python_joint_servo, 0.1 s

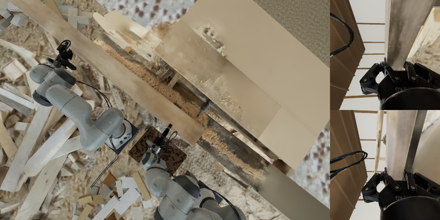R joints 88 51 4 -116 -94 88 77, 246 120 28, 100 8 -1, -1 -1 -100, 53. L joints 88 70 2 -73 -107 104 56, 243 1148 25, 94 35 -4, -4 -2 -100, 53. Camera 196 127 1094, 11 9 -99, 63 -78 0
right.servo_j([1.542, 0.891, 0.066, -2.029, -1.641, 1.543, 1.348])
right.gripper.move(0.053)
left.servo_j([1.532, 1.222, 0.027, -1.279, -1.876, 1.807, 0.970])
left.gripper.move(0.053)

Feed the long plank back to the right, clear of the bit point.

right.servo_j([1.545, 0.876, 0.065, -2.055, -1.634, 1.531, 1.364])
right.gripper.move(0.013)
left.servo_j([1.541, 1.194, 0.014, -1.320, -1.880, 1.775, 0.988])
left.gripper.move(0.012)
